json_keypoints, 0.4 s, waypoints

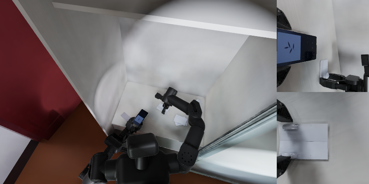R 517 -277 12, 0 0 -100, 75 -66 0, 71. L 418 -6 53, 70 -58 -42, -64 -77 0, 78. Camera -87 10 1345, 53 -3 -85, -8 -100 -2
{"right": {"points": [516.5, -277.2, 132.1, 482.3, -247.2, 12.0, 551.0, -307.6, 12.2]}, "left": {"points": [333.8, 63.8, 104.1, 386.3, -43.4, 53.4, 449.0, 32.3, 53.5]}}

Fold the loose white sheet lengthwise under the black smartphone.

{"right": {"points": [516.6, -277.6, 146.3, 488.0, -253.1, 26.3, 544.3, -302.9, 26.2]}, "left": {"points": [333.7, 63.8, 104.0, 399.2, -27.8, 53.3, 436.0, 16.7, 53.4]}}
